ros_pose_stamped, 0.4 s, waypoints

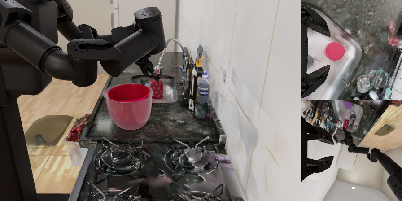R 404 155 524, -13 97 -23, -25 19 95, 41. L 469 639 105, 39 27 -88, 57 -82 0, 93. Camera 457 -1094 747, -1 91 -41, 100 1 0
right_pose: {position: {x: 0.4040, y: 0.1551, z: 0.5244}, orientation: {x: -0.140, y: 0.770, z: 0.621, w: 0.029}}
right_gripper: {position: 0.0409}
left_pose: {position: {x: 0.4685, y: 0.6391, z: 0.1053}, orientation: {x: -0.925, y: -0.290, z: -0.235, w: 0.074}}
left_gripper: {position: 0.0935}

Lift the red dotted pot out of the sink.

right_pose: {position: {x: 0.4045, y: 0.1544, z: 0.5246}, orientation: {x: -0.147, y: 0.768, z: 0.623, w: 0.033}}
right_gripper: {position: 0.0397}
left_pose: {position: {x: 0.4864, y: 0.6492, z: 0.0613}, orientation: {x: -0.921, y: -0.304, z: -0.230, w: 0.073}}
left_gripper: {position: 0.0936}
